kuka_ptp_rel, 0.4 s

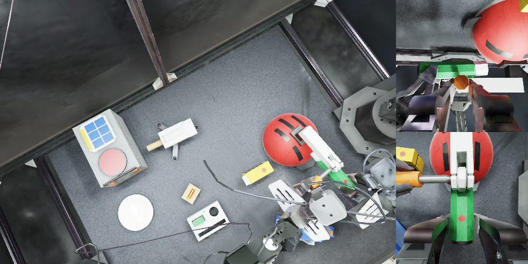R joints 41 -9 40 -26 78 135, -65 -247 111, 50 6 -86, 11 -99 0, 31. L joints -6 28 -1 56 12 -65, -24 -172 142, 11 -83 -54, 99 13 0, 16. Camera 131 52 753, 15 -8 -99, -51 -86 0

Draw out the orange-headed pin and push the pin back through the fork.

R: PTP_REL {A1 0.01, A2 -0.10, A3 0.10, A4 -0.04, A5 -0.04, A6 -0.06}
R: GRIP(0.0)
L: PTP_REL {A1 0.69, A2 1.39, A3 -2.21, A4 -3.28, A5 0.02, A6 3.58}
L: GRIP(11.8)
